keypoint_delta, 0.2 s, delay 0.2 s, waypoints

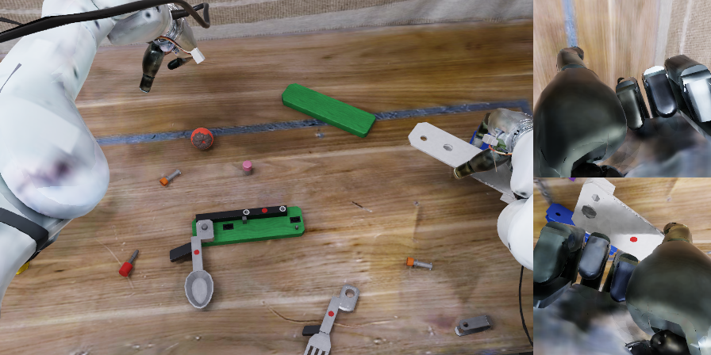R 312 722 535, -21 97 16, -60 0 -80, 52, tips -15 -129 247, -14 -193 248, 5 -144 145, 30 -140 147, 46 -147 132. L -190 720 720, -58 80 16, 45 15 88, 64, tips -53 129 237, -52 204 234, -22 150 141, 1 149 140, 15 160 128. Camera 881, 0 82 57, 100 0 0

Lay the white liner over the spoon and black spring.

R433496497469500461525499528i500500500l500500500 L553529474506501506500501498t500500500i500499500
